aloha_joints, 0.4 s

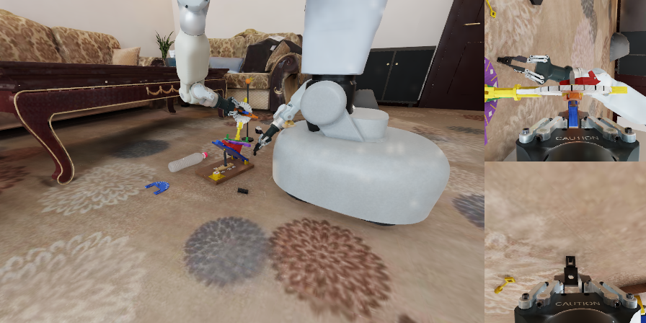R joints -42 46 -36 62 -147 -8 20, 408 -198 34, 42 57 -71, -80 60 1, 20. L joints -19 -65 104 -65 -129 42 49, 393 -42 289, -33 -86 -38, -6 -39 92, 13. Camera -126 840 474, 47 -78 -41, -86 -52 0
[-0.331, -1.131, 1.823, -1.132, -2.258, 0.725, 0.856, 0.13, -0.738, 0.803, -0.631, 1.086, -2.558, -0.147, 0.351, 0.19]

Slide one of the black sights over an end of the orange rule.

[-0.331, -1.131, 1.823, -1.132, -2.258, 0.725, 0.856, 0.00, -0.771, 0.685, -0.611, 1.257, -2.501, -0.152, 0.354, 0.00]
